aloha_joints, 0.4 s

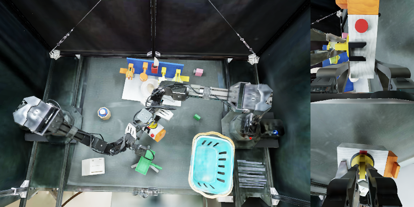R joints -14 16 0 31 71 -75, -1 -10 148, -45 18 -87, -57 -81 12, 9. L joints -24 15 33 86 55 -54, -1 30 108, 61 -65 -46, -46 18 -87, 40. Camera -192 -20 1043, 30 0 -95, 3 -100 1
[-0.424, 0.263, 0.584, 1.495, 0.962, -0.943, 0.65, -0.237, 0.275, -0.005, 0.543, 1.233, -1.316, 0.15]

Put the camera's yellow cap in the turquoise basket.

[-0.424, 0.263, 0.585, 1.496, 0.962, -0.943, 0.00, -0.237, 0.271, 0.001, 0.545, 1.231, -1.425, 0.00]
